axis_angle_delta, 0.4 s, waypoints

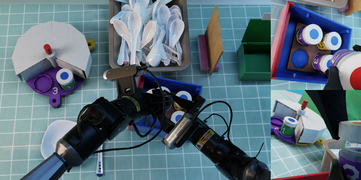R 321 -28 179, 70 70 -12, 67 -60 43, 44. L 317 -5 217, 42 -44 -79, -1 -88 48, 46. Camera 53 40 1034, 33 0 -94, -1 -100 0

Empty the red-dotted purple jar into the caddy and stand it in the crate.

right position: 0.0 -0.1 0.2; rotation: 0.27 -0.95 -0.16 0.7; gripper: 0.0
left position: -0.2 1.1 2.2; rotation: 0.74 -0.46 -0.49 0.8; gripper: 0.1
